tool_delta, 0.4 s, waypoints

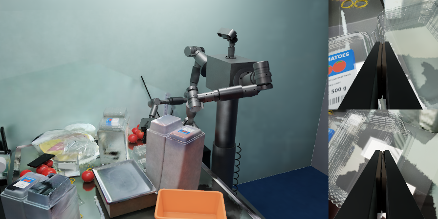R -134 886 1814, -28 72 -64, -72 28 63, 0. L -83 894 1701, -76 63 -13, -11 7 99, 0. Camera 969, 0 34 94, 100 0 0

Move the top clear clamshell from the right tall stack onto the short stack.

R544504426493503507500 L574517462492502506500
